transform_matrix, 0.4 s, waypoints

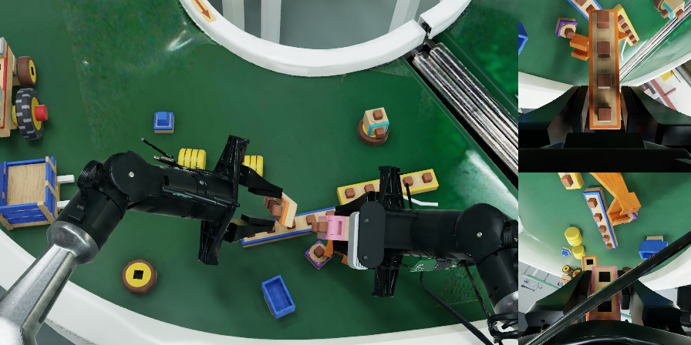R 360 -20 143, 18 68 -71, -93 -12 -35, 31. L 360 74 172, 28 -73 -63, 87 -8 49, 30. Camera 10 22 1019, 42 9 -90, 20 -98 0
right matrix: 0.319 -0.930 0.182 0.360 -0.726 -0.116 0.677 -0.020 -0.609 -0.348 -0.713 0.143; gripper: 0.031
left matrix: 0.407 0.869 0.281 0.360 0.682 -0.084 -0.727 0.074 -0.608 0.487 -0.626 0.172; gripper: 0.030

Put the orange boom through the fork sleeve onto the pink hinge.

right matrix: 0.315 -0.934 0.170 0.358 -0.723 -0.121 0.680 -0.018 -0.614 -0.337 -0.713 0.141; gripper: 0.000
left matrix: 0.236 0.942 0.238 0.350 0.624 0.041 -0.780 0.059 -0.745 0.333 -0.578 0.162; gripper: 0.000
